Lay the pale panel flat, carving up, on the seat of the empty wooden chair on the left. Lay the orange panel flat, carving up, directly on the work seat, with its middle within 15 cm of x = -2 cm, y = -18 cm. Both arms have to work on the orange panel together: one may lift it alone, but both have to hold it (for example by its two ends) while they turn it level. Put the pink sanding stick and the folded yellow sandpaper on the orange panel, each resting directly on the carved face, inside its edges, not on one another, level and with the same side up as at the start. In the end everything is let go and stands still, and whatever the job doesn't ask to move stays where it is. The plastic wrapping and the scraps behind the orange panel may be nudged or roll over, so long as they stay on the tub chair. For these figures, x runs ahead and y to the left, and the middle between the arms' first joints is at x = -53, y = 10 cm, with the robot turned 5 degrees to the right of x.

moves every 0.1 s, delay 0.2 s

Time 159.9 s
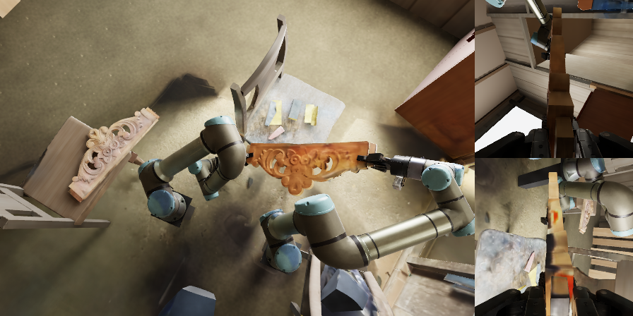C577 R620786319424558531446418521024 L520857339584446506554582479024

R505515503500499504490 L496502501500499503490
R505515504501499504490 L496502501501498503490
R503511503 L497502502
R503511503501500502490 L497502502501499502490
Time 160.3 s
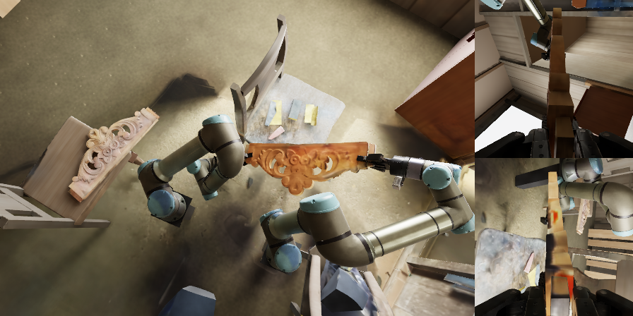C577 R621791320421554530449416519024 L519858339586449507551584481024

R504512503500499502490 L497502501500499503490
R505516504500499503490 L497503501500499504490
R505516504500499503490 L497503501501499503490
R504515504501499503490 L497503501501499503490
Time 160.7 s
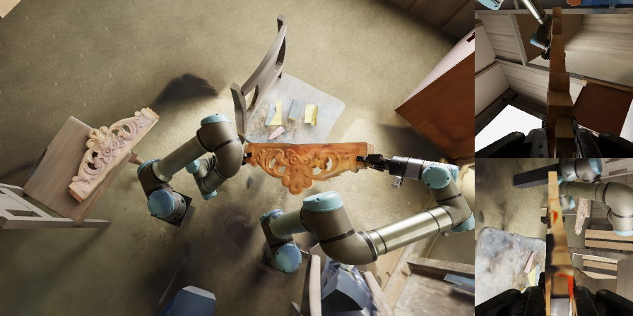C577 R623796321420552530452414518024 L518859339588452508548586482024

R504515504501499504490 L497502501501499503490
R504515504501499504490 L497503501500499503490
R502511503500499503490 L497502501
R502511503500499503490 L497502501501499502490
